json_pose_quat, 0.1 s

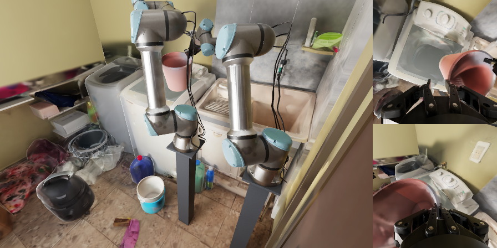R 509 482 1133, 38 58 -71, 86 -51 5, 7. L 354 682 1171, 18 -12 -98, 32 -93 18, 46. Camera -656 -177 1442, 71 42 -56, 51 -86 0
{"right": {"position": [0.509, 0.482, 1.133], "rotation": [0.168, -0.799, -0.468, -0.339], "gripper": 0.007}, "left": {"position": [0.354, 0.682, 1.171], "rotation": [0.076, 0.980, 0.169, 0.078], "gripper": 0.046}}

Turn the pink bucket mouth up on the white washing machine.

{"right": {"position": [0.515, 0.481, 1.131], "rotation": [0.173, -0.808, -0.459, -0.327], "gripper": 0.000}, "left": {"position": [0.353, 0.676, 1.175], "rotation": [0.075, 0.975, 0.196, 0.076]}}
